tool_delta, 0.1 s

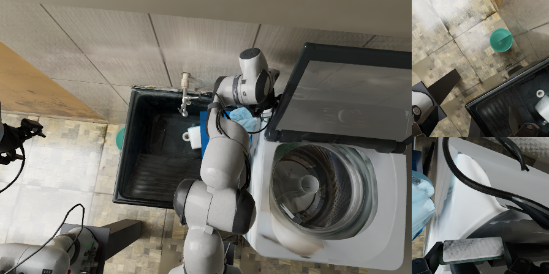R 277 1037 321, 39 86 -34, 91 -32 24, 77. L -551 803 148, 1 100 0, 62 -1 79, 88. Camera 1749, 0 98 22, 100 0 0

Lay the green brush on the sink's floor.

R484473450501499499460 L500500500500500500501
